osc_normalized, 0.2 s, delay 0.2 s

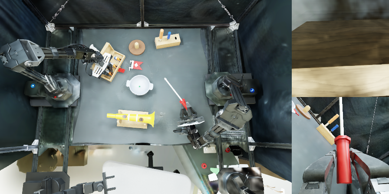R -107 -225 115, 95 29 15, 6 -61 79, 22. L 102 193 26, -11 -23 -97, 89 -45 0, 14. Camera -266 -8 1058, 21 -1 -98, -1 -100 1

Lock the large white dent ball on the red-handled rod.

[-0.066, -0.003, 0.047, -0.158, -0.130, 0.082, 1.00, -0.037, -0.058, 0.124, -0.059, 0.008, -0.013, 1.00]
